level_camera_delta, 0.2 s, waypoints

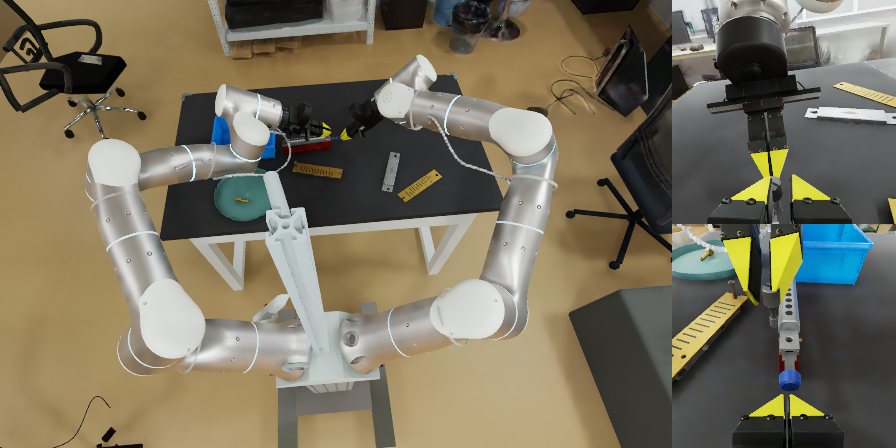R 16 988 919, -70 71 -10, -15 0 99, 0. L -52 930 896, 85 51 14, 7 15 -99, 10. Camera 1036, -2 88 48, 100 2 0

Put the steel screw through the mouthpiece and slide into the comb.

R500500500 L500510499499500498490
